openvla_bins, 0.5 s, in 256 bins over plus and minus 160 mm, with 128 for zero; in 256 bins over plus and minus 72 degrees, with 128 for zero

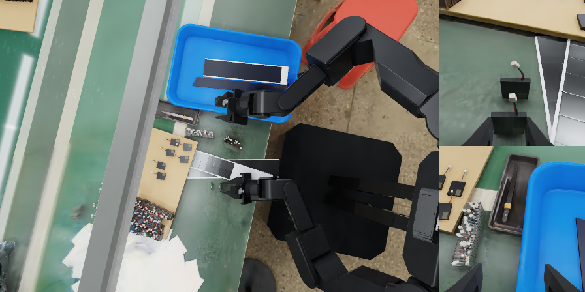R 0 -114 1012, -74 2 68, 4 -100 7, 45. L 16 143 1099, -88 4 47, -1 -100 7, 23. Camera 1133, 0 -6 -100

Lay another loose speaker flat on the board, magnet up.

128 128 128 128 128 128 115 78 104 110 122 184 136 52
